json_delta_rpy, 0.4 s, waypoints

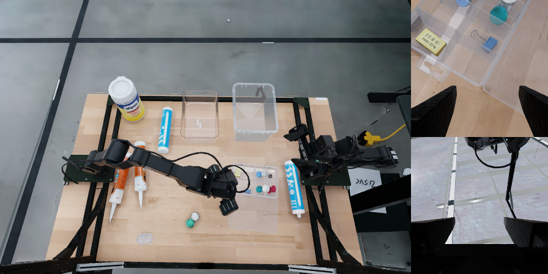R -13 -258 326, -5 85 53, -99 -13 10, 80. L -103 -82 91, 10 -55 -83, -91 -39 15, 55. Camera -289 9 1040, 40 0 -92, 1 -100 0

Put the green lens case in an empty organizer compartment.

{"left": {"position": {"x": -54.4, "y": 83.6, "z": -10.0}, "rotation": {"roll": 19.6, "pitch": 5.7, "yaw": 18.0}, "grip": 0.70}}
